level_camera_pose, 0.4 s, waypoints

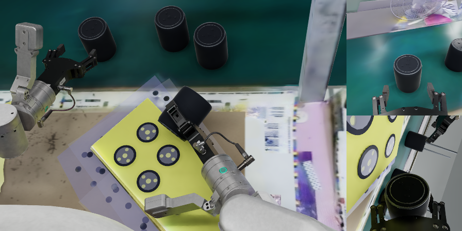R -96 744 418, -43 26 86, -41 -91 7, 70. L -325 739 594, 28 34 90, 96 0 -29, 70. Camera 832, -13 86 49, 99 15 0
R476686355457526586459409507070 L419685398528534590596500471070

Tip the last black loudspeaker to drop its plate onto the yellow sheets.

R476686355457526586511407534030 L419685398528534590596500471071
